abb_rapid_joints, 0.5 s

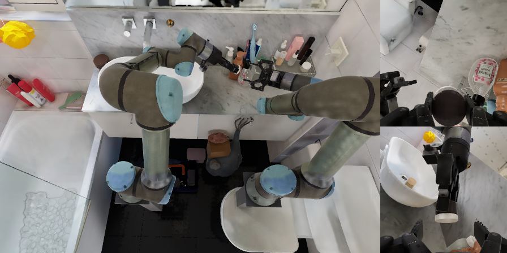R joints -91 -108 -133 30 143 115, 515 -236 217, 54 79 -30, 73 -27 63, 75. L joints -102 -113 -99 -43 37 38, 551 -171 200, -1 -81 -59, 84 32 -44, 46. Camera -185 36 988, 45 1 -89, 2 -100 0
T_ROB_R: MoveAbsJ [-91.1,-107.8,-132.9,30.3,142.8,115.0], vmax, fine, tool0;
T_ROB_R: g_MoveTo 74.8;
T_ROB_L: MoveAbsJ [-102.3,-113.1,-98.8,-42.9,37.5,38.1], vmax, fine, tool0;
T_ROB_L: g_MoveTo 46.0;

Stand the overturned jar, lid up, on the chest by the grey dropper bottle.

T_ROB_R: MoveAbsJ [-83.6,-113.7,-129.6,36.9,136.3,120.4], vmax, fine, tool0;
T_ROB_R: g_MoveTo 74.5;
T_ROB_L: g_MoveTo 5.9;
